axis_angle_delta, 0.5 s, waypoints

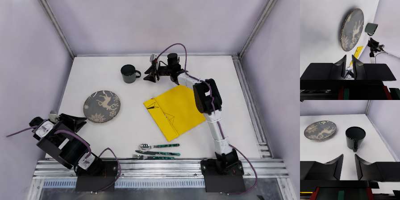R 520 69 83, 13 97 -18, 99 -13 2, 40. L 226 392 86, 73 -33 -60, 54 -26 80, 20. Camera -169 26 956, 51 2 -86, 0 -100 -2

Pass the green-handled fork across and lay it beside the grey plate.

right position: -9.3 -2.7 2.0; rotation: -0.97 -0.23 0.04 6.3
left position: 0.0 0.0 0.0; gripper: 2.0
